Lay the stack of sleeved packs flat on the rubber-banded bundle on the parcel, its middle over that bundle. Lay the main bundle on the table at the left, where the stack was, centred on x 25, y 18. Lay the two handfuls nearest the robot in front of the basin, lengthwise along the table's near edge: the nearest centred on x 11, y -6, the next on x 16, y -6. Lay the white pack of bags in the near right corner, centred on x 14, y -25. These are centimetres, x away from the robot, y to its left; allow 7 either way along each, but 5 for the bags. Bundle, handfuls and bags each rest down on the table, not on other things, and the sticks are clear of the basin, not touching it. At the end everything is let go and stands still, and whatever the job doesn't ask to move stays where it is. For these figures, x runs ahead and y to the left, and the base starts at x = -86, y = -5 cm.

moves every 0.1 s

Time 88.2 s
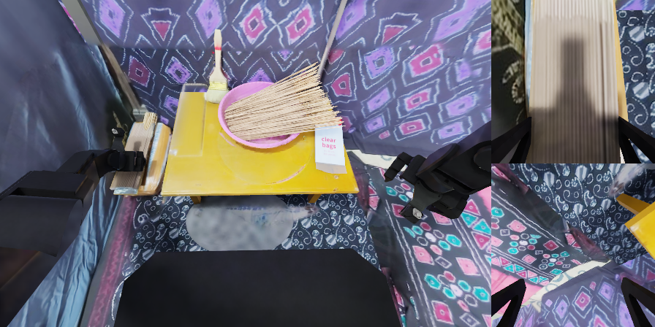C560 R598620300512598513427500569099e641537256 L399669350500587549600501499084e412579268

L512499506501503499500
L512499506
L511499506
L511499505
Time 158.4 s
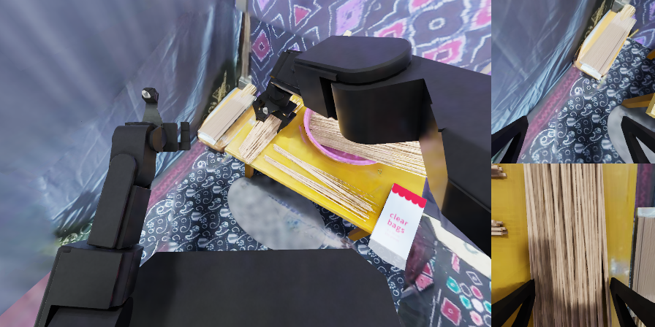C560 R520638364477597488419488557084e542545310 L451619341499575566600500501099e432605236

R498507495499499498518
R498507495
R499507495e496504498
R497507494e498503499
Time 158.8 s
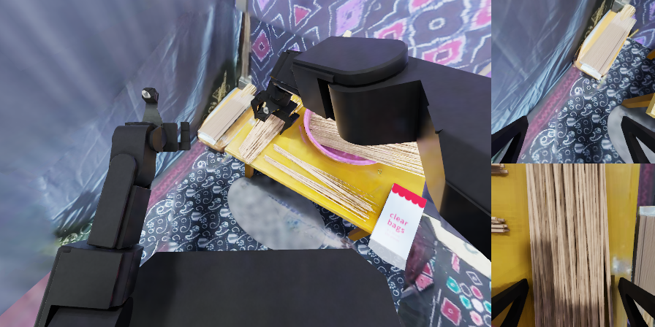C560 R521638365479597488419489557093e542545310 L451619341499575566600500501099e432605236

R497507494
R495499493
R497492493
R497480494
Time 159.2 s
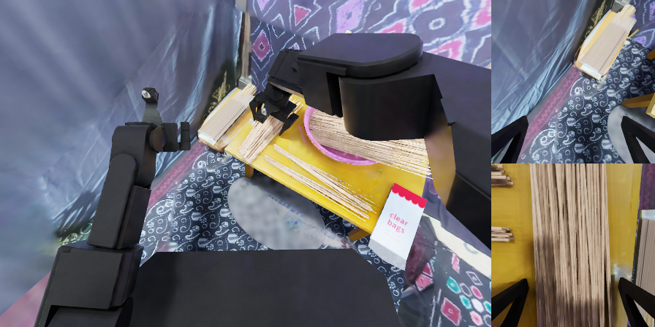C560 R521636363480597486418491557093e547543311 L451619341499575566600500501099e432605236

R501471499
R501468492501500500500
R501470482501501499500
R504474468501502499500
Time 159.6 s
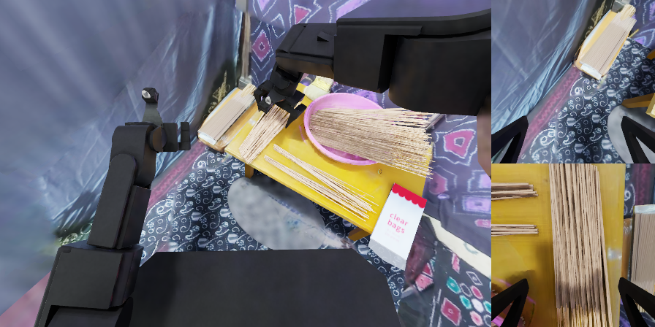C560 R524624360483598491422493562093e564534314 L451619341499575566600500501099e432605236

R506477462502504499500
R504481459501503501500
R503486460500503501500
R503495460499503500500e535519486
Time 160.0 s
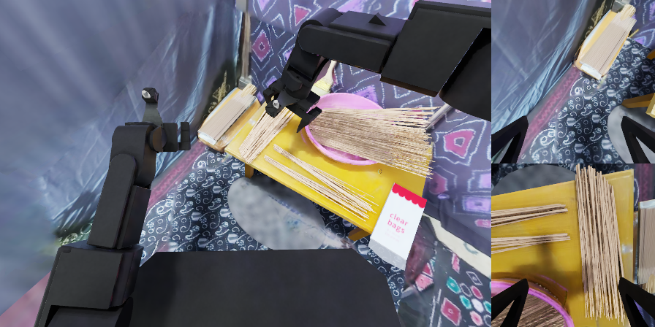C560 R529615347485599495428492569093e585535310 L451619341499575566600500501099e432605236

R503497464499503500500e529515487
R509495474501502498500
R507497477500503499500
R506501478499502499500
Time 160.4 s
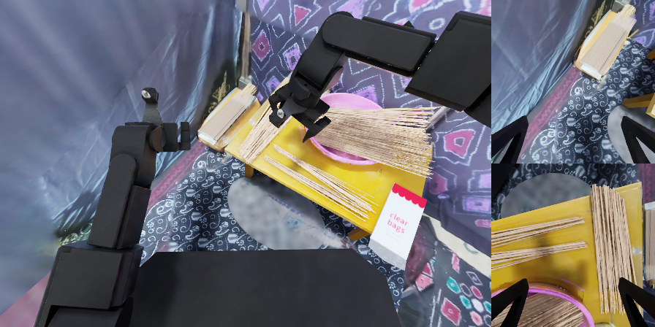C560 R531611339487599498431492572093e595538306 L451619341499575566600500501099e432605237

R503504485e506490499
R503503488499501499500e504484501
R509501489501500495500
R507500491
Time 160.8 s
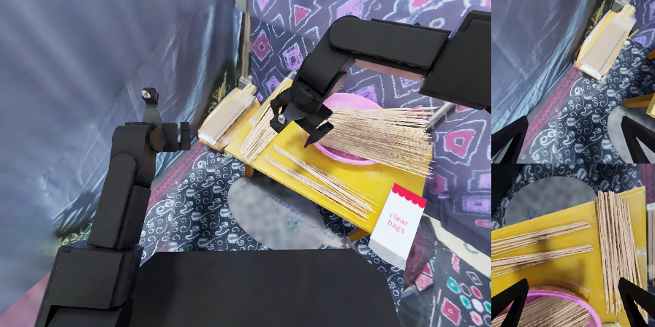C560 R532610335486599499433492574093e598535306 L451619341499575566600500501099e432605237

R505500490500500499500
R504500491
R505500492500501498500e503489501
R505500492e502488501
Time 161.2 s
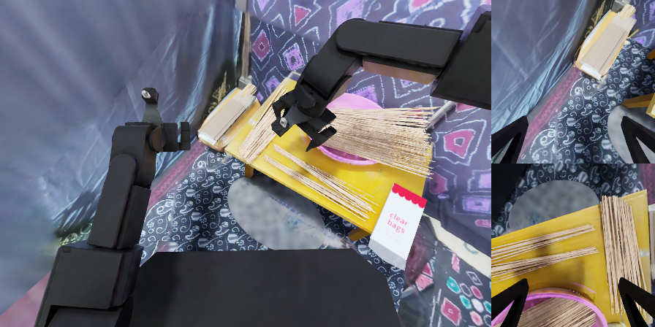C560 R533609332486599499435491575093e600533305 L451619341499575566600500501099e432605237

R506500496501499497500
R504503496
R503505497
R503505498
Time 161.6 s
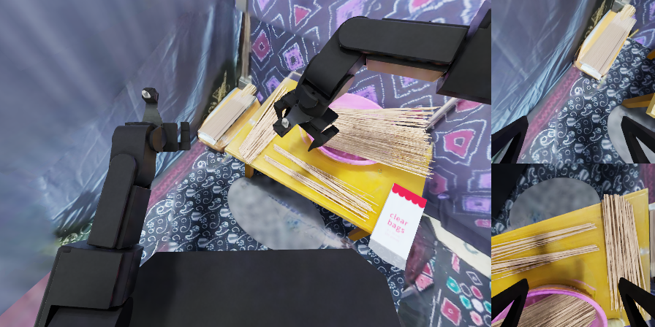C560 R533608331487599500434491575093e600531305 L451619341499575566600500501099e432605237

R503505498
R503505498
R503505498
R503505498
R503504498
R502505498
R503505498
R503505498
R503505498
R503505498
R503505498
R502504498
R501502498
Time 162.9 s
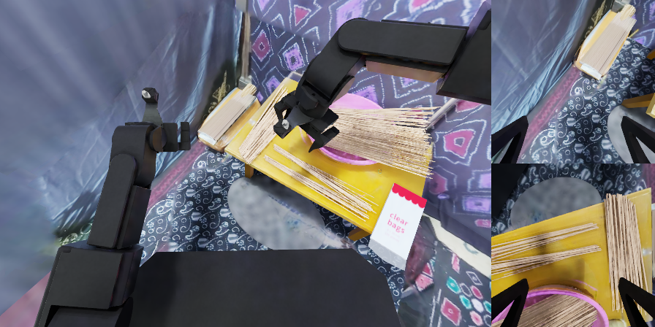C560 R534609331487599500434492575093e600531305 L451619341499575566600500501099e432605237

hold
R501502500
R501502499
hold
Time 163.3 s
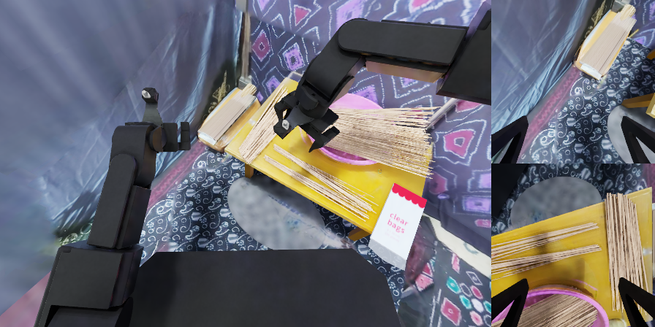C560 R534609331488599500434492575093e600531305 L451619341499575566600500501099e432605237

hold
hold
hold
hold
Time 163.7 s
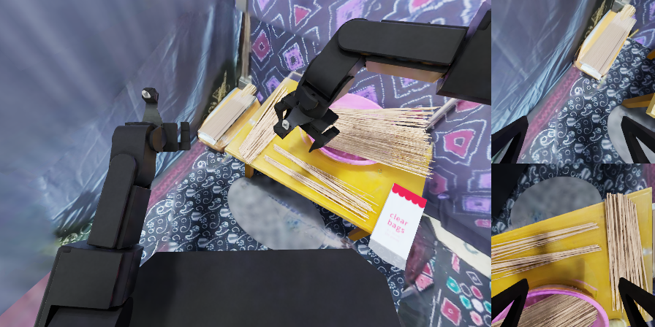C560 R534609331488599500434492575093e600531305 L451619341499575566600500501099e432605237

done
